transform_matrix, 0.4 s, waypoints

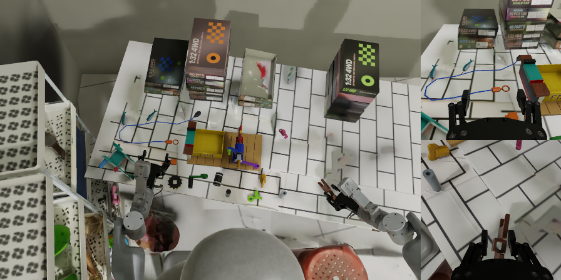R 359 -374 81, 58 42 -69, 70 -69 17, 29. L 459 229 125, 96 -13 -27, -13 -99 0, 69. Camera 68 54 1236, 38 -1 -93, 2 -100 2
right matrix: 0.412 0.699 0.584 0.359 0.584 -0.695 0.420 -0.374 0.700 0.168 -0.694 0.081; gripper: 0.029
left matrix: 0.264 -0.131 0.955 0.459 -0.034 -0.991 -0.127 0.229 0.964 0.001 -0.266 0.125; gripper: 0.069

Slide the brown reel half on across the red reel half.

right matrix: 0.528 0.571 0.629 0.343 0.378 -0.821 0.428 -0.408 0.761 0.012 -0.649 0.069; gripper: 0.030
